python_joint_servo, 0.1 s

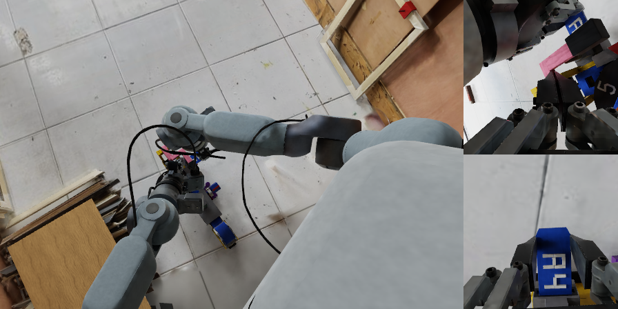R joints -43 73 -4 73 112 43 83, 423 -210 65, -2 -14 -99, -95 30 -2, 31. L joints 15 -64 65 -89 32 16 22, 435 -133 164, 37 -60 -71, -43 56 -70, 2. Camera 124 44 1181, 19 -26 -95, -80 -60 0
right.servo_j([-0.755, 1.269, -0.062, 1.277, 1.951, 0.755, 1.457])
right.gripper.move(0.031)
left.servo_j([0.268, -1.118, 1.135, -1.545, 0.560, 0.276, 0.385])
left.gripper.move(0.002)

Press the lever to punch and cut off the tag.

right.servo_j([-0.764, 1.277, -0.037, 1.276, 1.922, 0.745, 1.466])
right.gripper.move(0.000)
left.servo_j([0.300, -1.118, 1.161, -1.604, 0.586, 0.335, 0.384])
left.gripper.move(0.003)
